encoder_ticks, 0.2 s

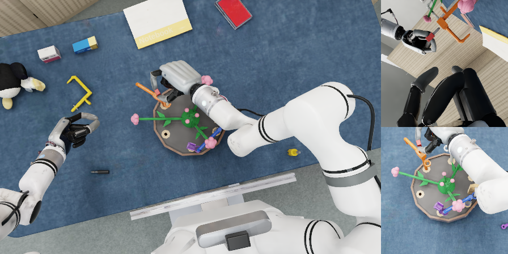R joints 102 -85 -6 -100 -6 61 8, 420 90 215, -23 84 -50, 96 27 2, 14, tips -20 103 112, -37 117 136, -30 83 79, -44 83 63, -60 81 54. L joints -72 -49 37 -105 71 35 -102, 385 277 208, 44 -90 -5, 61 34 -72, 22, tips 17 99 119, 42 120 139, 32 81 77, 43 81 61, 56 86 48. Camera 225 42 1008, 10 -2 -99, -24 -97 0
3214,1086,1985,913,1982,2740,2142,14,-20,103,112,-37,117,136,-30,83,79,-44,83,63,-60,81,54,1229,1496,2465,849,2857,2450,892,22,17,99,119,42,120,139,32,81,77,43,81,61,56,86,48

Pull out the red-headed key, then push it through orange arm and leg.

3173,1118,1972,965,1838,2625,2194,0,-20,103,112,-37,117,136,-30,83,79,-44,83,63,-60,81,54,1229,1496,2465,849,2857,2450,892,27,16,99,118,42,120,139,32,81,77,43,81,61,56,86,48
